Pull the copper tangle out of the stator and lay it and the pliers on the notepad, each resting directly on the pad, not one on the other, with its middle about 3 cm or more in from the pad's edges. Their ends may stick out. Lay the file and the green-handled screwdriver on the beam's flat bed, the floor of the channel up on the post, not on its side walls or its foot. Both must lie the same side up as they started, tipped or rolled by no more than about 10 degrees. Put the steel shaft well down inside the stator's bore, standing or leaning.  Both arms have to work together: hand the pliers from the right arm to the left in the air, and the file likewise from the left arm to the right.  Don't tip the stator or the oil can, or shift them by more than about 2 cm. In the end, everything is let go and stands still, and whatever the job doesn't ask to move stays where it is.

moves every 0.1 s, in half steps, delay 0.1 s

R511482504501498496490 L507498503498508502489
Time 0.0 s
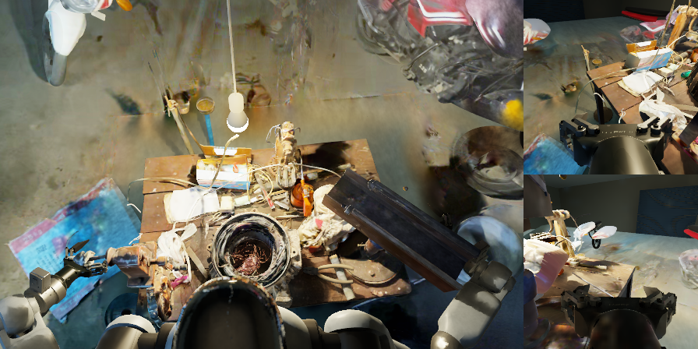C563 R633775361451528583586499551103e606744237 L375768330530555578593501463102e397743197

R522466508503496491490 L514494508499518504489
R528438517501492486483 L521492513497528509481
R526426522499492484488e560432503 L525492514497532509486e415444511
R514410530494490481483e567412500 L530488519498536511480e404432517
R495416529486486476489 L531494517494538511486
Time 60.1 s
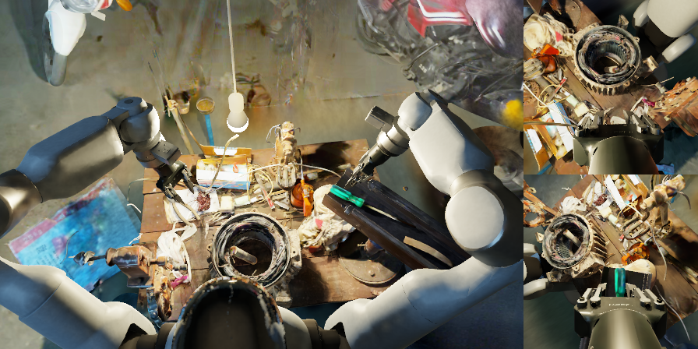C563 R563718358466594491548525584038e584613282 L452725348528595485447502415040e385623289

R504446499516502497500
R502462500512502498500
R502474500510502498500
R502490498e487490486
R502496498e487492496
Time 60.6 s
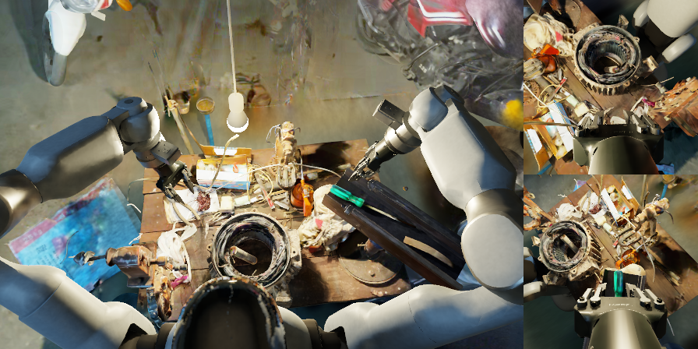C563 R563709358467594501549516585038e584609273 L452725348528595485447502415040e385623289

hold
hold
hold
hold
hold
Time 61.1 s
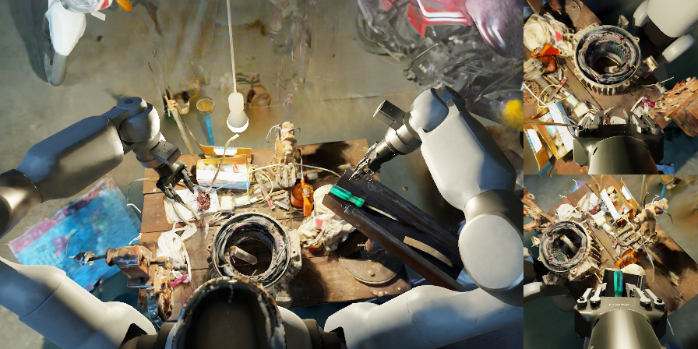C563 R563710358468595501550516585038e583608272 L452725348528595485447502415040e385623289

hold
hold
hold
hold
hold
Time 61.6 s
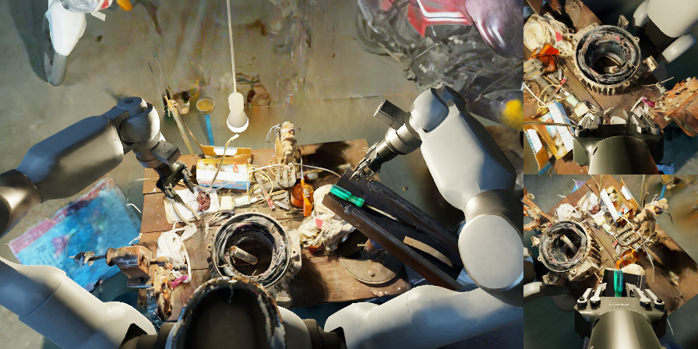C563 R563710358468595501550516585038e582608272 L452725348528595485447502415040e385623289

hold
hold
hold
hold
hold
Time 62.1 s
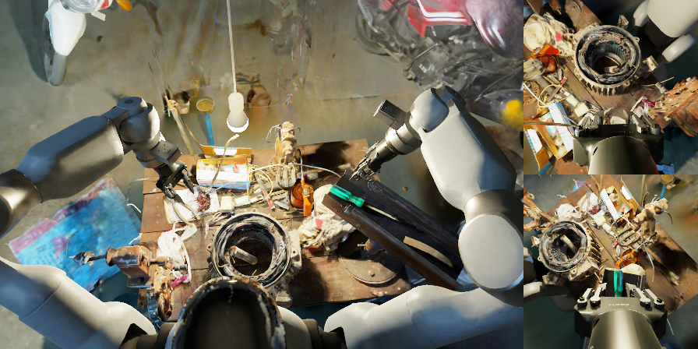C563 R563710358468595501550516585038e582608272 L452725348528595485447502415040e385623289

done
